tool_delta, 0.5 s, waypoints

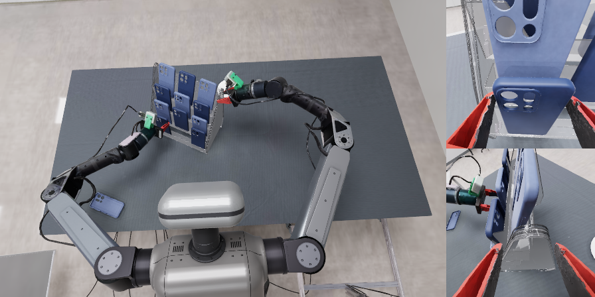R -10 852 509, -82 55 18, 40 31 87, 50. L -297 1009 475, 35 51 79, 91 -1 -40, 71. Camera 1141, -1 95 32, 100 1 0

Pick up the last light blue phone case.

R500500500500500500488 L500501500500500501515
